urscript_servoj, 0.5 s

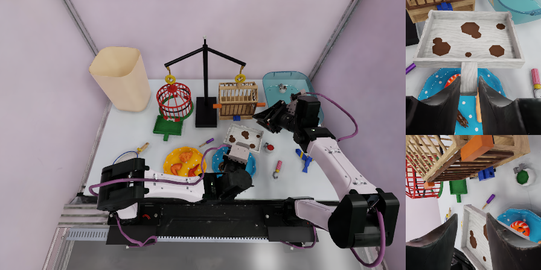R joints 3 69 48 -12 -26 51, 335 -187 210, 74 48 -47, -15 -56 -82, 33. L joints -82 102 58 21 -60 -23, 197 -104 172, 92 -35 -19, -34 -94 4, 20. Camera -123 9 849, 51 3 -86, 1 -100 -3
servoj([0.0470, 1.1977, 0.8339, -0.2091, -0.4517, 0.8876]) # right
rq_move(157) # right
servoj([-1.4386, 1.7776, 1.0166, 0.3579, -1.0450, -0.4006]) # left
rq_move(196) # left

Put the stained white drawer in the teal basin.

servoj([0.4008, 1.3889, 1.2553, -0.7999, 0.0513, 0.8807]) # right
servoj([-1.4498, 1.8200, 0.9946, 0.3590, -1.0478, -0.4213]) # left
rq_move(255) # left
